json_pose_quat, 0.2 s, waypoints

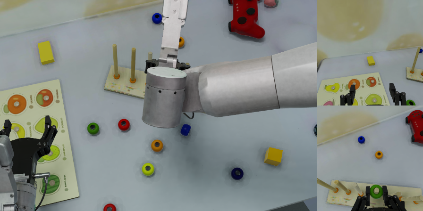R 530 -95 114, 63 -24 -74, -40 -92 -4, 25. L 469 210 124, 95 -18 -25, -18 -98 0, 70. Camera 131 44 842, 39 -12 -91, -28 -96 0
{"right": {"position": [0.530, -0.095, 0.114], "rotation": [0.054, 0.912, -0.197, 0.356], "gripper": 0.025}, "left": {"position": [0.469, 0.210, 0.124], "rotation": [0.056, 0.787, -0.072, 0.611], "gripper": 0.070}}

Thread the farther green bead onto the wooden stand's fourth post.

{"right": {"position": [0.529, -0.094, 0.107], "rotation": [0.055, 0.912, -0.196, 0.357], "gripper": 0.018}}
